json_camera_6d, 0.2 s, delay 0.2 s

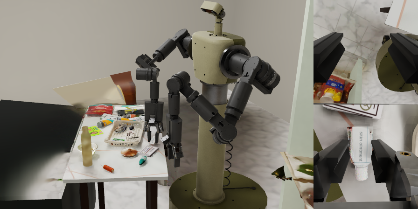R -18 181 1915, -3 97 25, -97 -8 21, 26. L 72 237 1553, 1 92 38, -34 -36 87, 53. Camera 853, 0 -94 -34
{"right": {"position": [-0.018, 0.181, 1.915], "rotation": [-0.223, 0.242, -0.944, -0.974, -0.083, 0.209], "gripper": 0.026}, "left": {"position": [0.072, 0.237, 1.553], "rotation": [-0.942, 0.142, -0.306, -0.337, -0.356, 0.872], "gripper": 0.053}}

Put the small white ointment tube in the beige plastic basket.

{"right": {"position": [-0.019, 0.148, 1.902], "rotation": [-0.222, 0.235, -0.946, -0.975, -0.079, 0.209], "gripper": 0.025}, "left": {"position": [0.072, 0.237, 1.553], "rotation": [-0.941, 0.142, -0.306, -0.337, -0.356, 0.872], "gripper": 0.054}}
